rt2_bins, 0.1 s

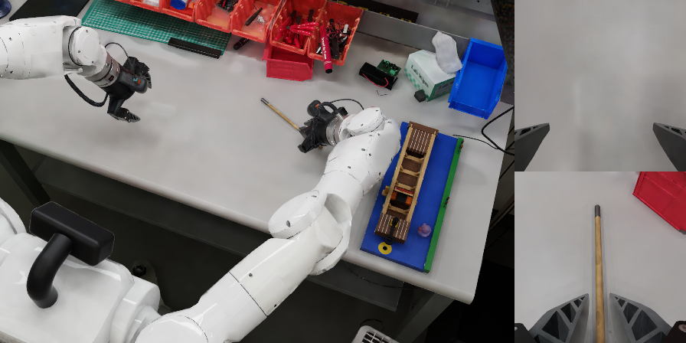R 659 -121 40, 30 65 -70, 95 -30 14, 16. L 505 264 86, 33 -17 -93, -94 -17 -30, 81. Camera -101 -397 1181, 45 24 -86, 48 -88 0

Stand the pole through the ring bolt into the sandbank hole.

0 130 130 125 128 128 128 210 128 128 128 128 128 128 5
